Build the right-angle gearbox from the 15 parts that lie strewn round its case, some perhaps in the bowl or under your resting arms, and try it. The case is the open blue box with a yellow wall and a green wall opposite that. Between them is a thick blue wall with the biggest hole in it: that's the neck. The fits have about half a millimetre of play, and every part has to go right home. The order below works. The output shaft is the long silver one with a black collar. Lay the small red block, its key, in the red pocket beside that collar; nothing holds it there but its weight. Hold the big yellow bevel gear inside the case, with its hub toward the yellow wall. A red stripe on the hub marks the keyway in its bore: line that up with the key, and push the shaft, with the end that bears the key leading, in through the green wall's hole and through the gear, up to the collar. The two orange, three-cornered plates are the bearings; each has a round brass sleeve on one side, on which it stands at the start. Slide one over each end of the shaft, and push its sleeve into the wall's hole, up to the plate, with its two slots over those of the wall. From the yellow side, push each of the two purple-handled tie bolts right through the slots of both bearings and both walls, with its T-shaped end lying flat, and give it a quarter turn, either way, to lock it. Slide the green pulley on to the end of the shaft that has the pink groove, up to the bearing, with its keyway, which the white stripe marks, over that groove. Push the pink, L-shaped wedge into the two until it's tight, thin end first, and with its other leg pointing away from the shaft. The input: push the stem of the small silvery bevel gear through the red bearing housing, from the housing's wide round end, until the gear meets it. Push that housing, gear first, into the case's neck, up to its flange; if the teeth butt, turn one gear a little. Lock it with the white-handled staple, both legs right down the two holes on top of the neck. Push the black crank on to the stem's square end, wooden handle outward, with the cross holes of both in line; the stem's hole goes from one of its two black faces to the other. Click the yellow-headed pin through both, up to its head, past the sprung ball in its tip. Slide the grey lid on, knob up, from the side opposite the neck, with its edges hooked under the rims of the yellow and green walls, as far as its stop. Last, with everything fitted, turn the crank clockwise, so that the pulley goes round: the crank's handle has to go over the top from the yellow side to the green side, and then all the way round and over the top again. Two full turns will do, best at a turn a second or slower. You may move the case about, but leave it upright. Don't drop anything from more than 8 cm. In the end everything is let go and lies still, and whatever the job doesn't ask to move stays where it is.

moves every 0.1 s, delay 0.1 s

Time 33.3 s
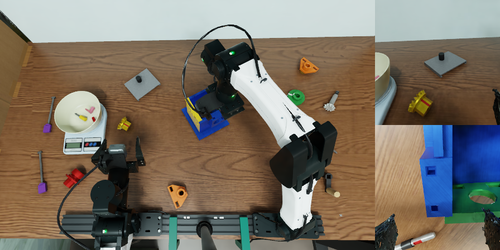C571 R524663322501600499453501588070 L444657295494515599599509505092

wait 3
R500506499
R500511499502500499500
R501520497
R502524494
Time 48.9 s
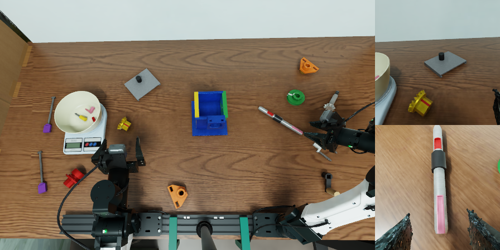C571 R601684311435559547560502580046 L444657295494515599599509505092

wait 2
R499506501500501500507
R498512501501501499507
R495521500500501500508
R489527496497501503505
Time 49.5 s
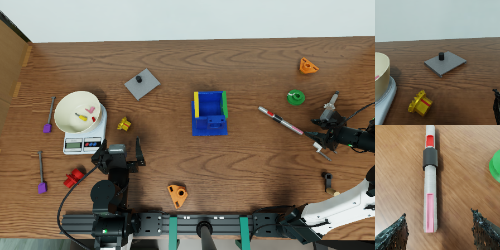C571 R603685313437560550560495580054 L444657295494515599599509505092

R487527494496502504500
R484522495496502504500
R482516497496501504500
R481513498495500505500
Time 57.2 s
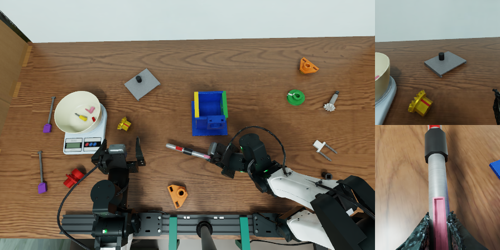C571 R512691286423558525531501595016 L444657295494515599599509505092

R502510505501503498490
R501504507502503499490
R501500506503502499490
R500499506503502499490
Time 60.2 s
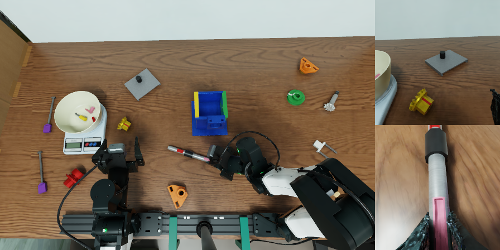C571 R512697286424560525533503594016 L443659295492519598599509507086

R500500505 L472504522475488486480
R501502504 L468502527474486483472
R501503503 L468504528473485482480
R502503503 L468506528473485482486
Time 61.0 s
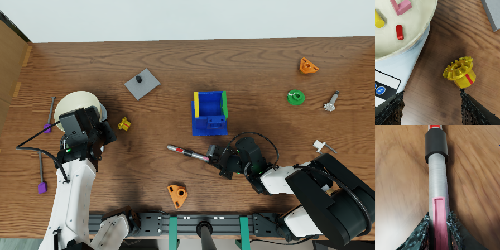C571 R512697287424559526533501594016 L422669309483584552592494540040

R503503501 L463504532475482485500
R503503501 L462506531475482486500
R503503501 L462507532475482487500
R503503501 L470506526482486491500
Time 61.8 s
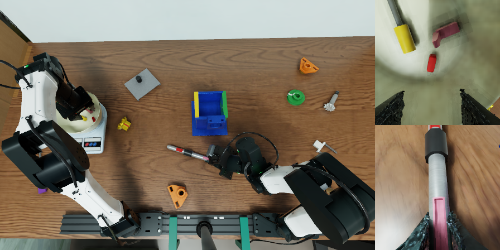C571 R512697287423559526532501595016 L405673324500600501576499566040

R503503500 L496502501
R503502500 L496503500
R503502500 L496503500
R503502500 L497504500
R503502500 L497504500
R503502500 L497504500
R503502500 L497504500
R502502500 L497504500
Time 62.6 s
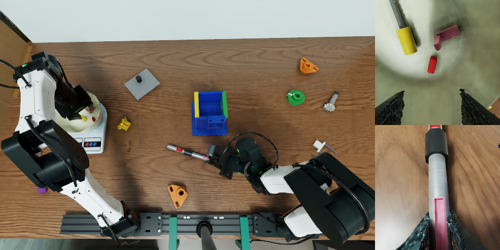C571 R512697287423559526533501595016 L404672324500600501575499566040

R502502500 L498503500
R502502499 L498501500
R502502499
R502502499
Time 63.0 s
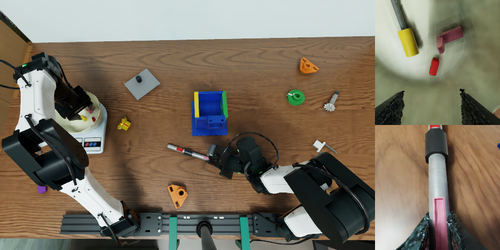C571 R512697287423559526533501595016 L403673324501600500574499567040

R502502499
R502502499
R502502499
R502502499
R502502499
R502502499
R502502499
R502502499
R502502499
R502502499
R502502499
R502502499
R501502499 L501505500500503500495
R501502499 L501509500500507500495
R501502499 L502517499500513500486
R501502499 L503525497499519500488
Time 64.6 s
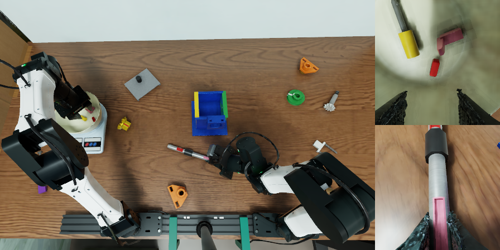C571 R512697287423559526533501594016 L403674325500600502576499565030

R501502499 L505523493497517499494
R501502499 L505521493497514499500
R501502499 L505520495498510499500
R501502499 L505519494498508499500
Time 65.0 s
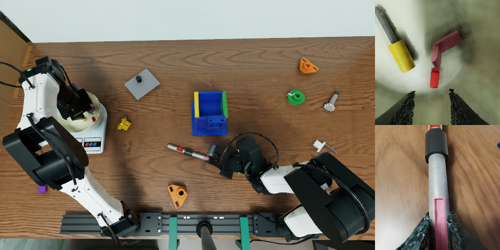C571 R512697287423559526533501594016 L403678325500600502583499556024

L505518494497506499500
L505517495498504499500
L505518495498503499500
L505516494497503499500
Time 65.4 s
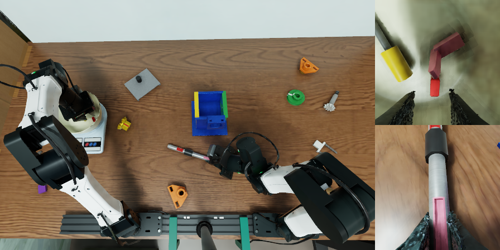C571 R512697287423559526533501594016 L403682325500600502585499553024

L505516494497503499500
L505516495498503499500
L505514495498503499500
L505513494498503499500
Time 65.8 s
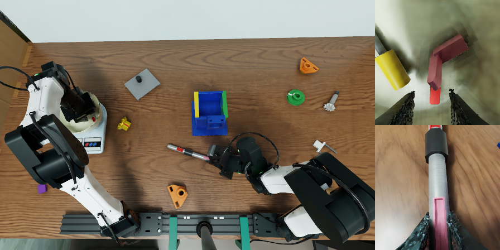C571 R512697287423559526533501594016 L403684325500600501585499553024

L505511494498503499500
L505510494498503499500
L505509495498503499500
L505509495498503499500
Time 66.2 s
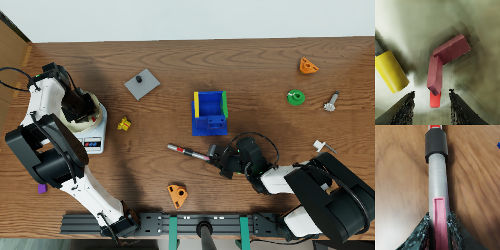C571 R512697287423559526533501594016 L403685325500600501585499552024

L505509495498502499500
L505508495498502499500
L505508495498502499500
L505508495498502499500
L505508495498502499500
L505508495498502499500
L504507496
L503504498
L502502499
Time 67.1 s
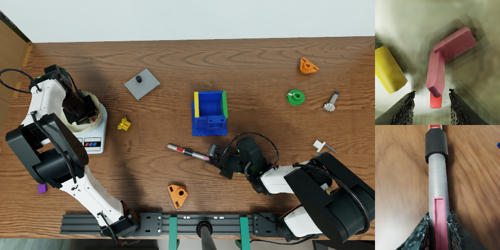C571 R512697287423559526533501594016 L403687323501600500585499552024

L502502500
L502502500
hold
hold
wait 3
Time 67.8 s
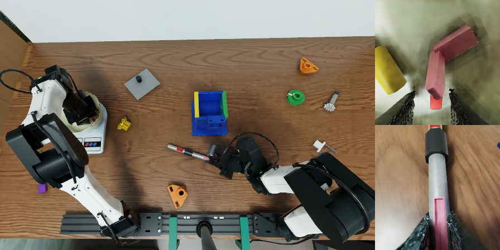C571 R512697287423559526533501594016 L403687323501600500586499552024

hold
L500500500500501500476
L500500500500501500476
L500499500500500500493
L500499500500500500493
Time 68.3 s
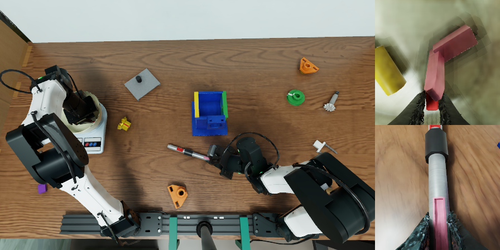C571 R512697287423559526533501594016 L404687323501600500586499551008

L500499500500500500493
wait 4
L500493500
L500486500
L499471502
L497457506503500502493
L495447511505500503493
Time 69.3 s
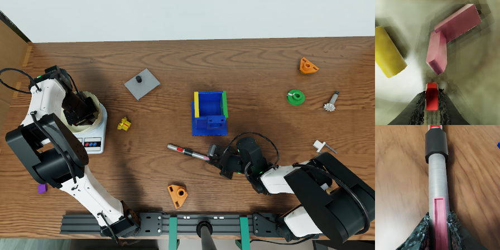C571 R512697287423559526533501594016 L405685321503600495586500551008

L496442510506500503493
L507438507507497504493
L519437503507494504493
L531447499507491504493
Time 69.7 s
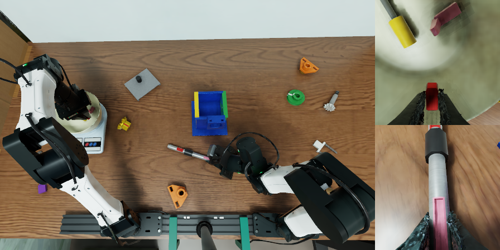C571 R512697287423559526533501594016 L406672320504600493586500551008

L536457499508489505493
L539469494507486504493
L529481491504488502493
L529487490503487502493
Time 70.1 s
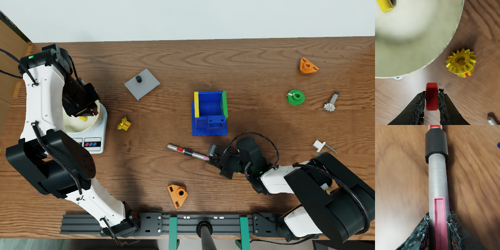C571 R512697287423559526533501594016 L420662319502600497582500558008

L532490490503486502493
L540490488503485502493
L530488492504488502493
L529489492505487502493
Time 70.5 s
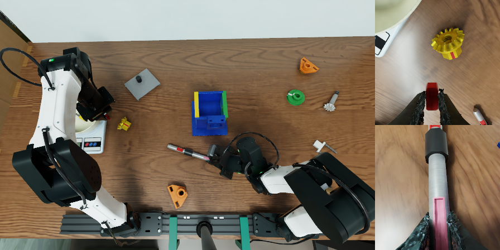C571 R512697287423559526533501594016 L431662315502600495576502565008

L531493491505486502493
L539494488504485501493
L529492491504487501493
L529494492504486501493
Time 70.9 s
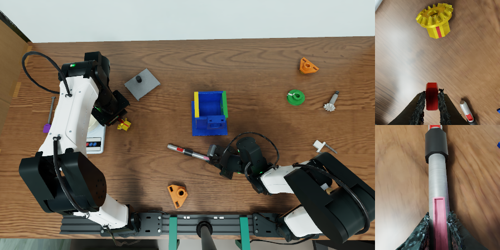C571 R512697287423559526533501594016 L441663312501600496571502570008

L532497491504485501493
L539499488504485501493
L528496491504487501493
L527496491504486501493
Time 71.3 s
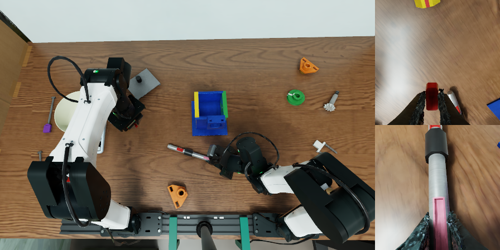C571 R512697287423559526533501594016 L454666308501600496563503577008

L531499491504485501493
L538501489504485501493
L527499492504486501493
L526500492504485501493
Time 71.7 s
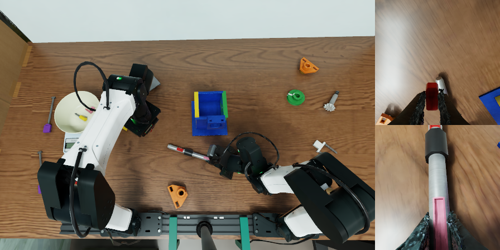C571 R512697287423559526533501594016 L466669305500600496556503583008

L529502491504485501493
L535505489503485501493
L525502492503487501493
L523507493503486501493
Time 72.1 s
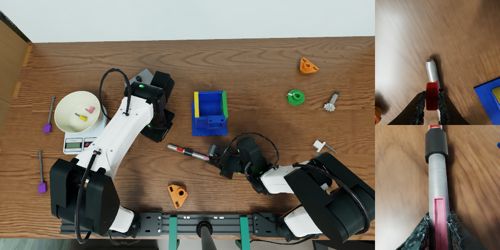C571 R512697287423559526533501594016 L476672302500600497548503588008

L525514493503486501493
L529519490502487501493
L520515492501488501493
L511518494500490502493
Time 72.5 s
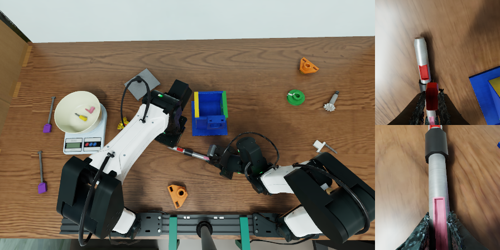C571 R512697287423559526533501594016 L485677299501600499541501591008

L506519497501491502493
L505520496500494502493
L503517496500495502493
L503514497500496502493
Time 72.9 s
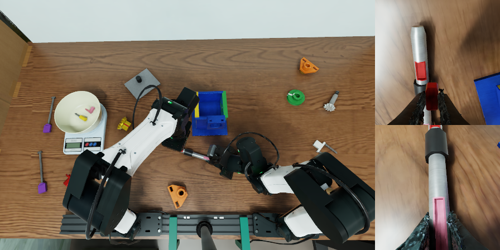C571 R512697287423559526533501594016 L488684298501600499536501593008

L502511498501496502493
L501507498501497502493
L499506498501497501493
L498506499
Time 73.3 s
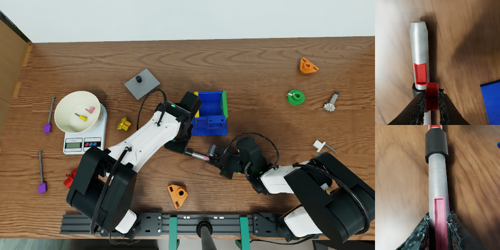C571 R512697287423559526533501594016 L489687297501600499534501594008

L497507498
L498506498
L498505499
L498504499
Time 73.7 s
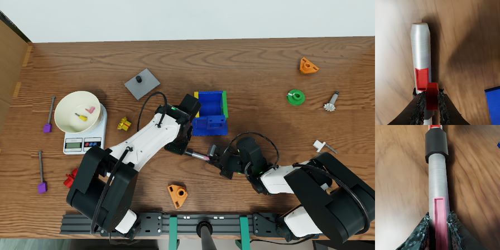C571 R512697287423559526533501594016 L488689296501600499534501594008

L499502500
hold
hold
hold
L499502498
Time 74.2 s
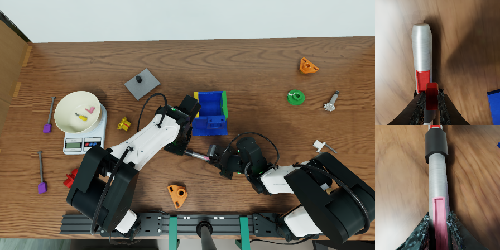C571 R512697287423559526533501594016 L488690296501600499533501594008

L499504496
L499505494
L499502496
L499501498
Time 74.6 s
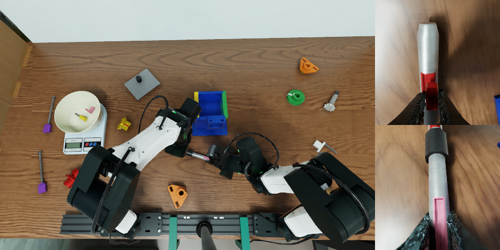C571 R512697287423559526533501594016 L488692295500600498533502594008

L499501499
L499501500
L498501500
hold
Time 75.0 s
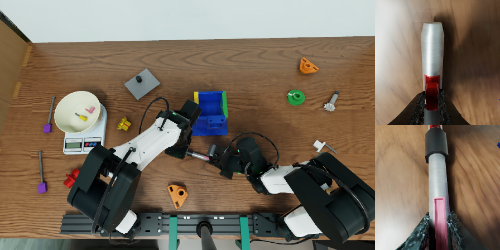C571 R512697287423559526533501594016 L488693294500600498532502595008

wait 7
L498500500501500501493
L497500501500500500493
L497500501
L498501501
L499502500
L499503500
L498503500
L498503500
L498503500
L498503500
L498503500
L498503500
L498503500
L498503500
L498499500
L498495500
L498495501
L499495502
L498495503
L498495503
L498497503
L498498503
L498499502
L498500502
L497501501
L497503501
L497503501
L497503501
L497503501
L497503501
L497503501
L497503501
L497503501
L497503501
L497495502
L497488503
L497490504
L498492506
L500494509503500498493
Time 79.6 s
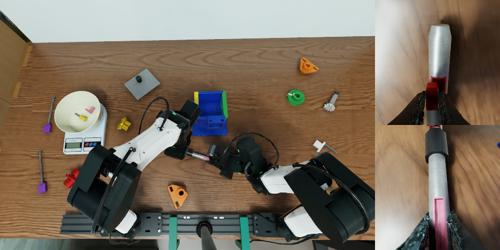C571 R512697287423559526533501595016 L487692293499600496533504594008

L501495508503500499493
L501497506
L501498505
L500498505
L499498504
L499498503
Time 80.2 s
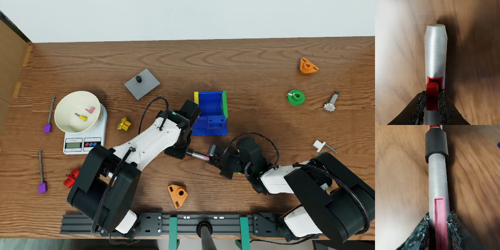C571 R512697287423559526533501594016 L487693294499600498533502595008

L499498503
L499498503
L499498503
L499498503
L499498503
L499498503
L499498502
L499498502
L499498502
L499498502
L499498502
L500498502
L500498502
L500498502
L500498501
L501498501
L501498501
L501498501
L501498501
L501498501
L501498501
L501498501
L501498501500500499517
L501498501500500499517
L501498501500500499512
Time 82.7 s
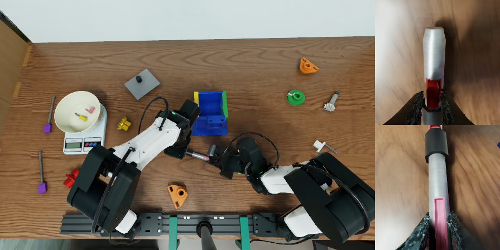C571 R512697287423559526533501594016 L487693294499600498533502594024

L501498501
L501498501
L501498502
L502498501
L502498501
L502498501
L502499501
L502498501
L502499501
L502499501
L502499501
L502499501
L502499501
L502499501
L502499501
L502499501
L502499501
L501499501
hold
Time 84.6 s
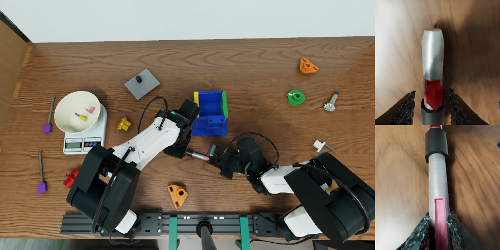C571 R512697287423559526533501594016 L487692294500600498533502594024

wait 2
L500496501
L500492502
L500489504
L498488502
L498492501500500500489
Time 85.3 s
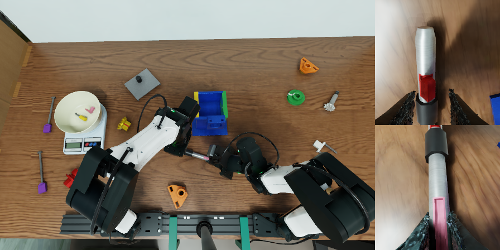C571 R512697287423559526533501594016 L488690296500600499532501595024

L499496499499500501489
L499499498499500501494
L499500498
L499501497
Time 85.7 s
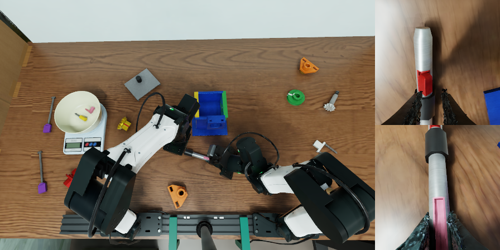C571 R512697287423559526533501594016 L488688297501600499532500595013

L499501497
L499501497499500501493
L499501497499500501493
L499501497
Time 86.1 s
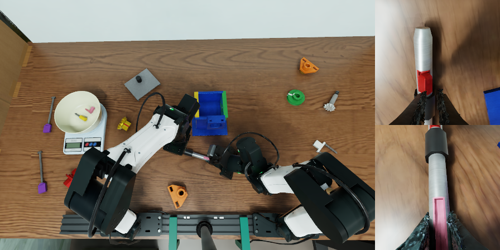C571 R512697287423559526533501594016 L488688297501600499532500595004

L499501497
L499501497
L499501497
L500504497
L500506497
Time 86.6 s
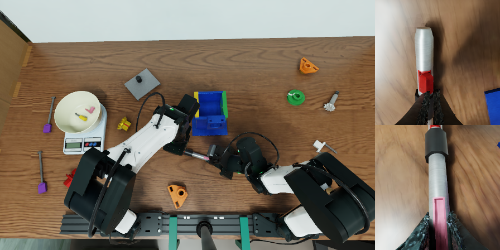C571 R512697287423559526533501594016 L487688296500600499532501595002

L499506497
L499506497
L499506496
L499506496
L499506496
L499506496
L499506496
L498506496
L498506496
L498505496
L498505497
L498505497
L499504497
L499504497
L498504497
L498504497
L498504497
L498504497
L499504497
L499504497
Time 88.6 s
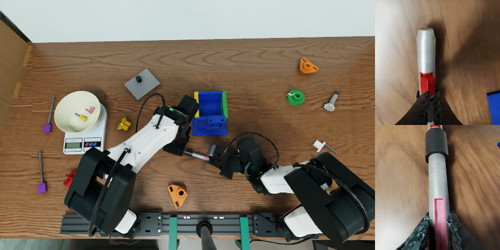C571 R512697287423559526533501594016 L487689296500600499532501595002

L499503498
L499503499
L499502499
L500502499
L500502499
L500502499
L499504499
L499505499
L499506498
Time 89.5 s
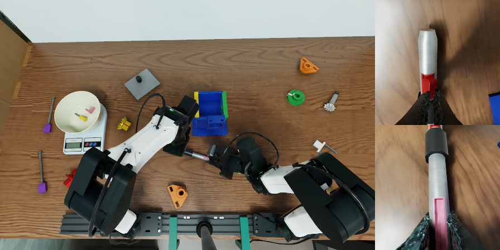C571 R512697287423559526533501594016 L487689296500600499532501595002

L499506497
L499507497
L499507497
L499507497
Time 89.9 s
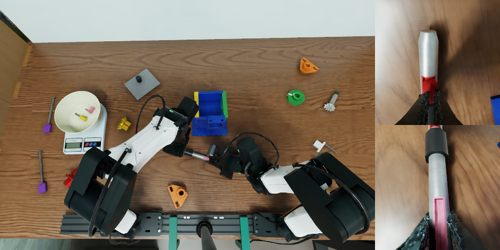C571 R512697287423559526533501594016 L487690295500600499532501595002

L499507497
L499506498
L499505498
L499504498
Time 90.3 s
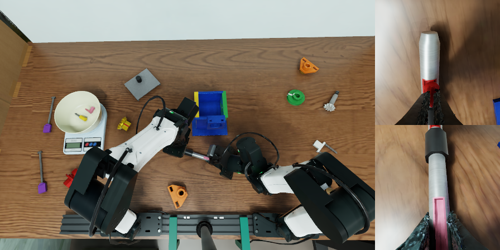C571 R512697287423559526533501594016 L487691295500600499532501595002

L499504498
L499504498
L499504498
L500503499
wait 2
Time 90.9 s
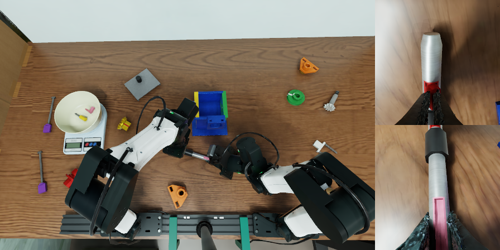C571 R512697287423559526533501594016 L487692295500600499532501595002

hold
L500502499
L499502497
L499502497
L498503496
L498503495
L498504494
L498505493
L497506493
L497506493
L497506493
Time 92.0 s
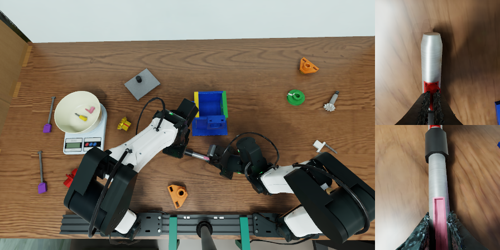C571 R512697287423559526533501594016 L487692295501600500532500595002

L497506493
L497506493
L497506493
L497506493
L497506493
L497506493
L498504493
L498502493
L498500494
L498499494497500501500
L499499496
L499499496
L499499496
L499499496
L499499496
L498499496
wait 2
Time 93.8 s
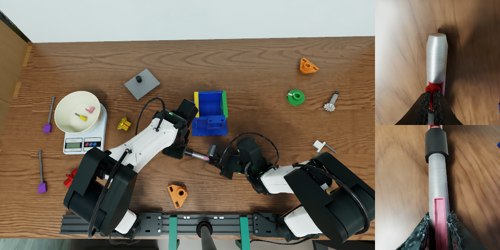C571 R512697287423559526532500595016 L486692294500600498531502595002

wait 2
L500500499
L499501498
L499502498499500500500
L499503498
L500504499
L500505499
L500506500
L500506499
L500506499
L500506499
L500506499
L500506499
L500506499
L500506499
L500506499
L500498501500500500500
L501491503
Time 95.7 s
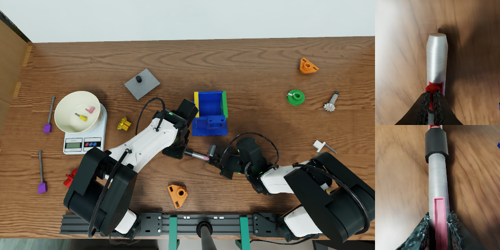C571 R512697287423559526532500595016 L486692294500600498531502595002

L501491503
L503493507
L505495508503500498500
L504497505502500499500
